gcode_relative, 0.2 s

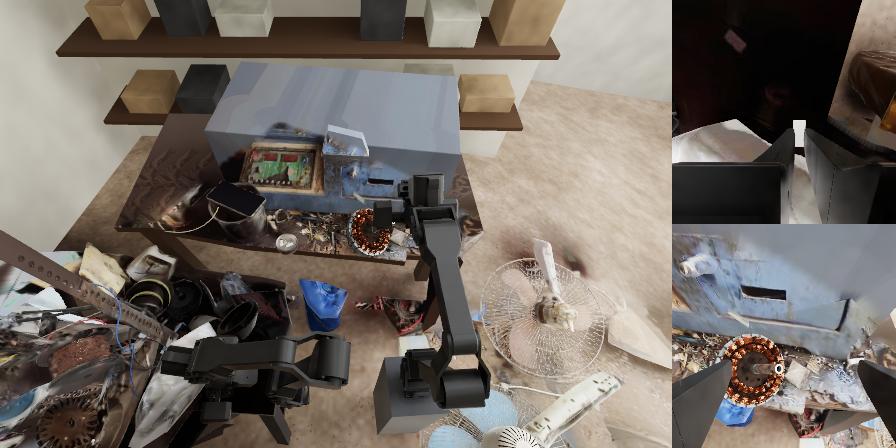R 348 -152 279, 77 0 -64, 0 -100 -1, 86. L 25 329 31, 1 18 -98, -100 1 0, 5. Camera -174 36 981, 57 -1 -82, -6 -100 -3

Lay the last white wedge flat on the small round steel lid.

T2 G91 G1 X13.4 Y8.0 Z5.3 A0.5 B-0.1 C-2.9 S0.0
